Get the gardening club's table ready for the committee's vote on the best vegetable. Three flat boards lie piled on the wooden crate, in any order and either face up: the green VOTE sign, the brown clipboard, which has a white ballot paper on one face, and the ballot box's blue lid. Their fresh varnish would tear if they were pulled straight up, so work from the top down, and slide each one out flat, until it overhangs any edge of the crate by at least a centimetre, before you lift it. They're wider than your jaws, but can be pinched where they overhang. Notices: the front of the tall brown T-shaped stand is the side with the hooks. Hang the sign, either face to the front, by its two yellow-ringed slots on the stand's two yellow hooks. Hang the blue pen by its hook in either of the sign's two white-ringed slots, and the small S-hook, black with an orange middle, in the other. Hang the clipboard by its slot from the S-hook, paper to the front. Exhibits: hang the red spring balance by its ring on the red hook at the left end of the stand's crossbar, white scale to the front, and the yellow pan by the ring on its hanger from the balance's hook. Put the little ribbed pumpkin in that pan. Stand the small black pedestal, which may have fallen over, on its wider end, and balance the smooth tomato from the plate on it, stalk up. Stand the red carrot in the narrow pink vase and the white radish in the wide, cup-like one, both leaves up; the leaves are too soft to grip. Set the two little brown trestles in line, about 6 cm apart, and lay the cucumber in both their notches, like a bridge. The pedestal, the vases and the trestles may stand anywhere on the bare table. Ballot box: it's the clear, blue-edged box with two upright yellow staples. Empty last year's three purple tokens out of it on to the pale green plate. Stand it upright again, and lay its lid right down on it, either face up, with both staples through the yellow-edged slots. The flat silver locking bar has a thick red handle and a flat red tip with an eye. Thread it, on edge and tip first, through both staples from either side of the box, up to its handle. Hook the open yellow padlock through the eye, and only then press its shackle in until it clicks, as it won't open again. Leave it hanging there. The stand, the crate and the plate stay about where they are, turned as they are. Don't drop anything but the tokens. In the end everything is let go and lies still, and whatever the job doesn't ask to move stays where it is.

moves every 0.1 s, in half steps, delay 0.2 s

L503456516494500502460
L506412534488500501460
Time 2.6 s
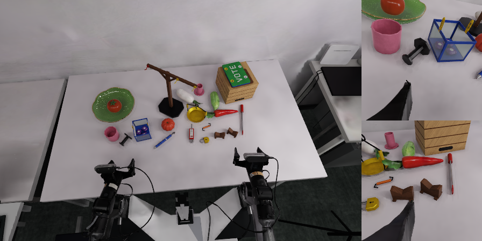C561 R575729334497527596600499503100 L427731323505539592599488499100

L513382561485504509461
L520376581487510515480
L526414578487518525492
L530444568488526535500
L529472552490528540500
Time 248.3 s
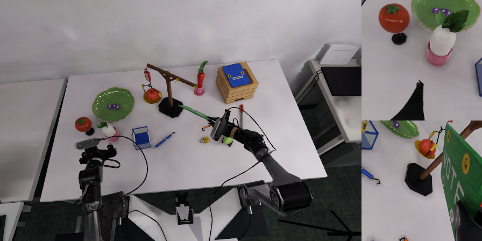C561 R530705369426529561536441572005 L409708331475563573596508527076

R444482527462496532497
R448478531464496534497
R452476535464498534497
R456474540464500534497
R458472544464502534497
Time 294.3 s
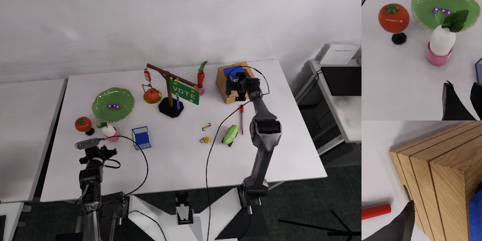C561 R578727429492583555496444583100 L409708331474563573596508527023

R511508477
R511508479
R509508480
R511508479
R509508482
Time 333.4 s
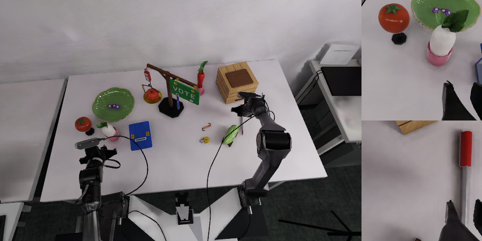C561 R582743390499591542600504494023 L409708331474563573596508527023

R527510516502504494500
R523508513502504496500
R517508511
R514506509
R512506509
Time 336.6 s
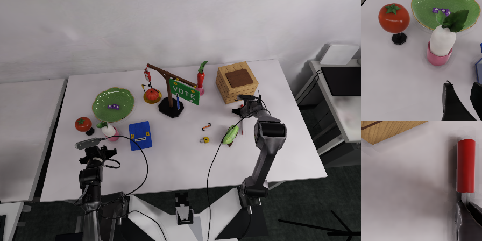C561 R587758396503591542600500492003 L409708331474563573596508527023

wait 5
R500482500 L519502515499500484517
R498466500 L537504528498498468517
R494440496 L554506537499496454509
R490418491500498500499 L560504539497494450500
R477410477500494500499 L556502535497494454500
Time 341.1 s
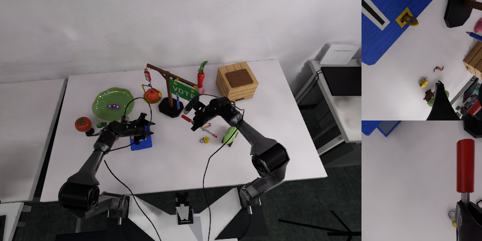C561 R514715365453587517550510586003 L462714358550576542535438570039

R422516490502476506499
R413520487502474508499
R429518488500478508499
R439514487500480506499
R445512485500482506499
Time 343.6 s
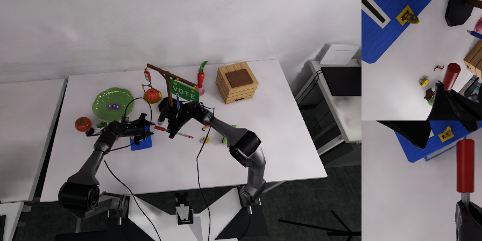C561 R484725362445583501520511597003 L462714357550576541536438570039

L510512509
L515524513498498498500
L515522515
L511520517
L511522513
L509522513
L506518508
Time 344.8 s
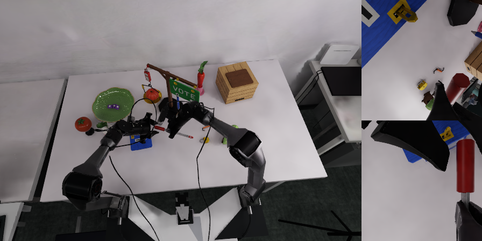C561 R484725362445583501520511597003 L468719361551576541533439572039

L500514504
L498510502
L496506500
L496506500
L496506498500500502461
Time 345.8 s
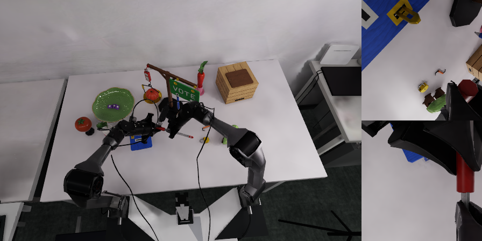C561 R484725362445583502520511597003 L469722362551576541534439572015

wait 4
R498498500500500500518
R498498500500500500518
R498498500500500500512
L504496498
L504494498
L504496498
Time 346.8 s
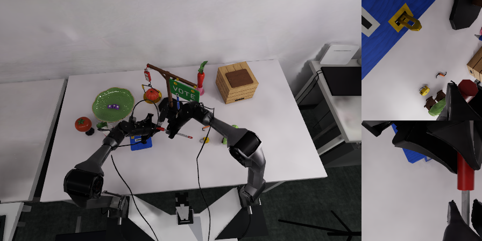C561 R483725362445583502520511597019 L468723362549576542535439571015

R514482501 L504496498
R526464501 L504496498
R534446500 L502496498
R540438504 L502496500
R530458504 L502496502
R520480505 L502496502
R512496505 L500496502
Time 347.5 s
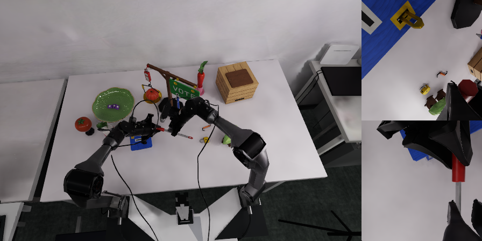C561 R487717361444583501519512598019 L468723362550576541535439571015

R510500507
R510500507
R508500506
R506500506
R504500502
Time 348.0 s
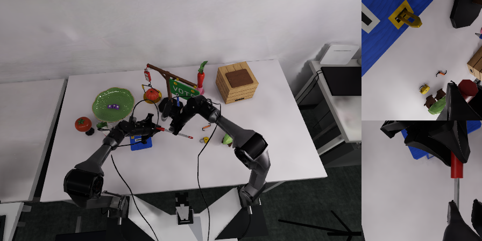C561 R488715361444583501519512597019 L468722362550576541535439571015

hold
hold
hold
hold
hold
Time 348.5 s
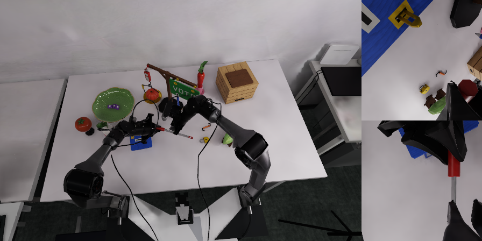C561 R489715362445583501519511597019 L468722362550576541535439571015

R481510515504500502500 L483484483506510502490
R462518528510500505500 L464468466512518507490
R458518530512498505500 L464468464514520507490
R446528537514498507500 L461472452513522511490
R436532541518498507500 L457474444515524513490
R436532543518498509500 L455474441515524513490
R434534542520496509500 L457474438517526513490
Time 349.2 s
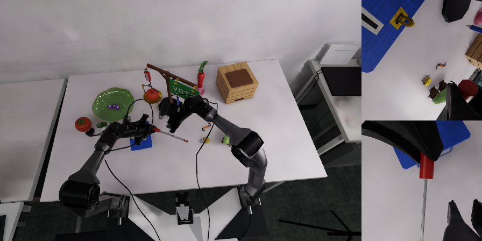C561 R484717367442582506520506598019 L462715357552574543542434562015

R431534544520496509500 L458474432517526513490
R430532542522496509500 L458474432517526515490
R426534542522496509500 L455474435519520515490
R422538542524496509500 L453474441519516517490
R430534536522496509500 L458480454517510515490
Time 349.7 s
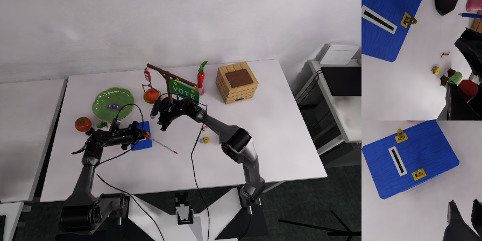C561 R472724375438577515519496598019 L453706345554571545556430545015

R453524521516498507500 L449476475521500519490
R473514511510498503500 L438470497527490522490
R486506503506498502500 L452480503519490515490
R490504501 L447476509519486515490
R490506501 L439468513521482515490
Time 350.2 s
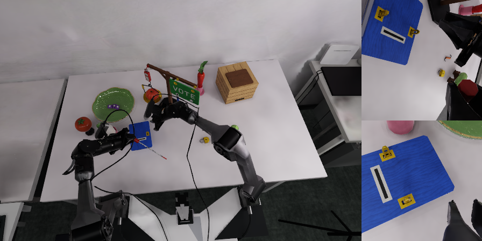C561 R463728380435572522519488597019 L444700339548570554563431534015

R490508499 L445470511519482515490
R492508500 L439470515515480513490
R494506498 L431470518514476509490
R496502498 L427470520514474509490
L425476520510474505490
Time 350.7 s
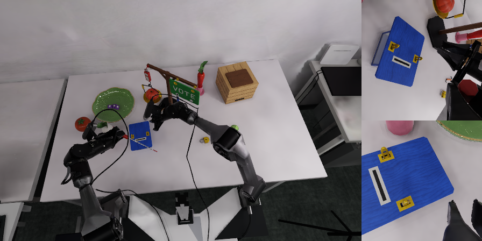C561 R462729381434572523518486597019 L432694341532566568565432535015

L421482522506474500490
L415484523504472498490
L412498525498474492490
L412510525497476486490
L413518523495476484490
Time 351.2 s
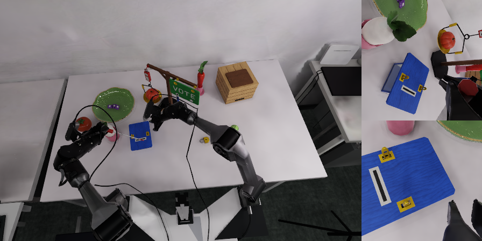C561 R461729381434572523518486597019 L417689344515562577559432543015

L417530521495480480490
L419538520493482478490
L421546518493484478490
L429554514493486476490
L433560510493488474490
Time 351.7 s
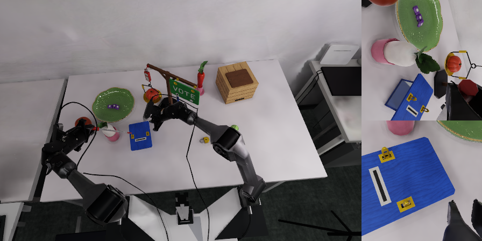C561 R461729381434572523518486597019 L399695349511565575541428556015

L437566509493488474490
L446574505494490472490
L454578503494492472490
L458584502494492470490
L470590496494494470490
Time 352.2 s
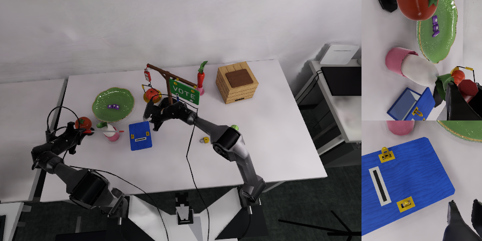C561 R461729381434572523518486597019 L386707351516566573522425563015

L478594493494494468490
L484594491494496468490
L490566493495498478490
L498560492497498480490
L505556490499498482490
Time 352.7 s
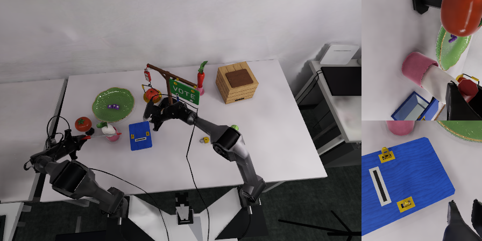C561 R461729380434572523518486597019 L379723350526566571504426567015

L509558490499498480490
L509552490497498482490
L508538492499498486490
L514528497499500490490
L520520499500500494490
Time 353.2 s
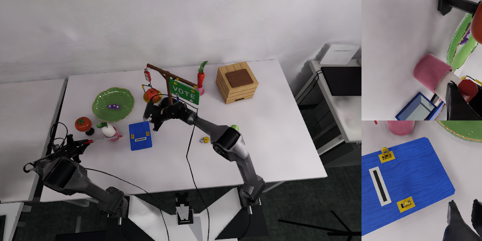C561 R461729380434572523518486597019 L379732349532564570496427568015

L524518499
L524518499498500494490
L526516501
L526514503
L524512501
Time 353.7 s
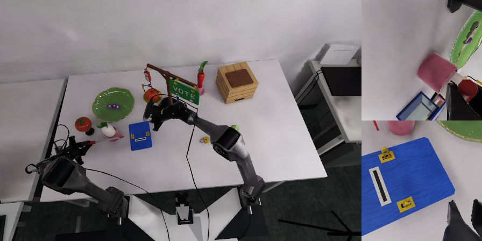C561 R461729380434572523518486597019 L381735349533563570492428568015

L518508501
L514506499
L512504499
L510504499
L510504499
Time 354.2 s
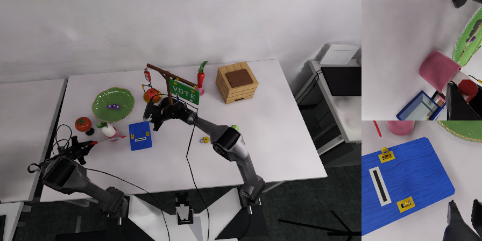C561 R461729380434572523518486597019 L383736349534563570491428569015

L510504499
L508504500
L506502500
hold
hold
hold
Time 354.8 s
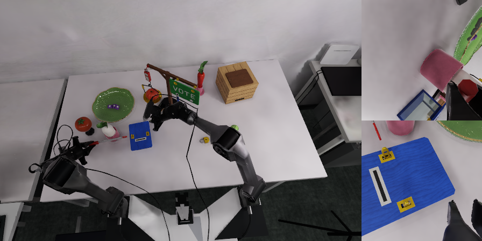C561 R461729380434572523518486597019 L384737349535563570492428569015

hold
L506500502
L510502505
L514502505
L516502505
L512502505
L514500503
L514500501
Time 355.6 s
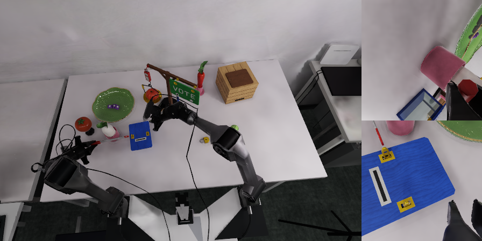C561 R461729380434572523518486597019 L386737350535563570492428569015

L514500501
L508500500
hold
hold
hold
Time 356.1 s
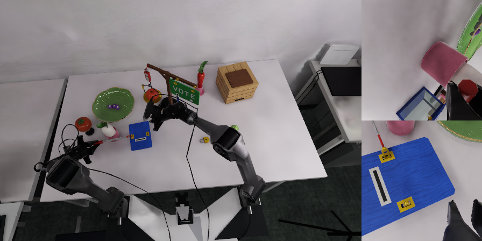C561 R461729380434572523518486597019 L389737350535563570492428569015

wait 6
L502502500
hold
L504502502
L506500502
L508502502
L510502505
L514502505
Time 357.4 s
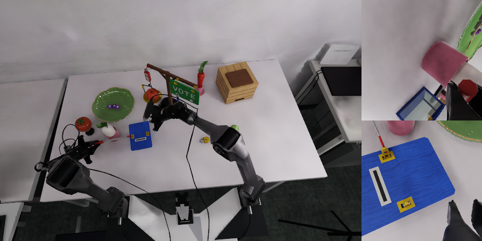C561 R461729380434572523518486597019 L390737350535563570492428569015

L518502507
L524502507
L530500508
L534500510
L536500510
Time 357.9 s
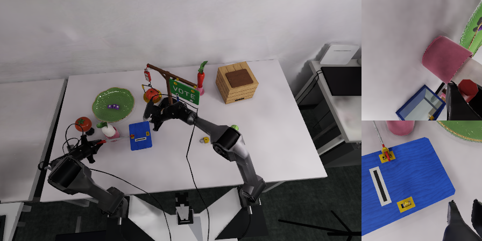C561 R461729380434572523518486597019 L394738351535563570492428569015

L536500508
L536500508
L534500508
L530500506
L524500503
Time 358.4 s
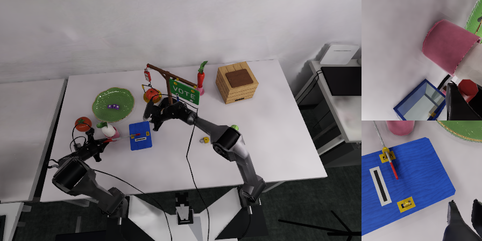C561 R461729380434572523518486597019 L401738353535563570492428569015

L520500503
L518500505
L512500503
L512500503
L514500501
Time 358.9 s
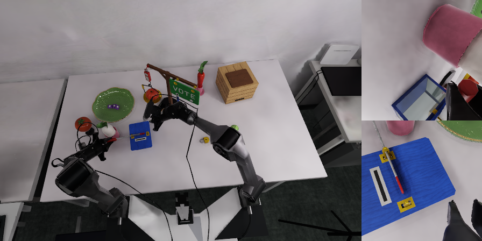C561 R461729380434572523518486597019 L406738354535563570492428569015

L514500501
L508500500
hold
hold
hold
